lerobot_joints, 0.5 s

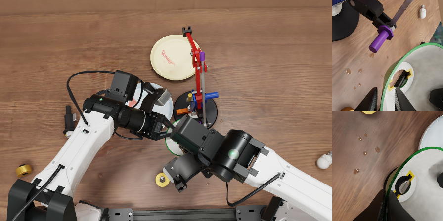R joints 55 77 69 -65 4 -73, 170 -23 193, 22 19 -96, 75 59 29, 4. L joints -20 86 58 -48 50 2, 232 33 172, -10 -78 -62, -41 -53 74, 18. Camera 36 40 917, 32 1 -95, -2 -100 -1
{"right_j1.pos": 55.3, "right_j2.pos": 77.5, "right_j3.pos": 68.6, "right_j4.pos": -65.5, "right_j5.pos": 3.8, "right_j6.pos": -73.0, "right_grip.pos": 4, "left_j1.pos": -19.6, "left_j2.pos": 85.6, "left_j3.pos": 57.8, "left_j4.pos": -47.9, "left_j5.pos": 50.0, "left_j6.pos": 1.6, "left_grip.pos": 19}

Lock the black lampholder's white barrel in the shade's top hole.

{"right_j1.pos": 55.1, "right_j2.pos": 77.4, "right_j3.pos": 68.7, "right_j4.pos": -65.7, "right_j5.pos": 3.8, "right_j6.pos": -74.1, "right_grip.pos": 0, "left_j1.pos": -11.2, "left_j2.pos": 86.0, "left_j3.pos": 65.2, "left_j4.pos": -65.3, "left_j5.pos": 50.3, "left_j6.pos": 13.9, "left_grip.pos": 20}
